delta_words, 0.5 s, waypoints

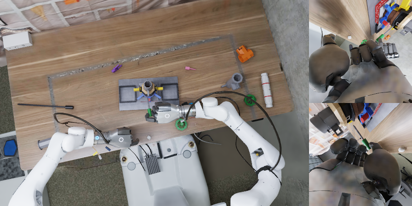R -22 1255 152, -63 73 27, 76 64 5, 13, tips -44 -148 236, -43 -171 236, -11 -127 172, 11 -127 167, 23 -134 139. L -122 1286 33, 15 94 29, 96 -22 20, 54, tips -79 133 220, -78 200 222, -32 148 127, -13 151 125, 2 166 111. Camera 1384, 0 99 16, 100 0 0

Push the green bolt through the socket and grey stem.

R left 3 away 12 tipaway 0 close 13 L up 1 away 1 tipaway 0 open 2t500500500i500500500r500500500
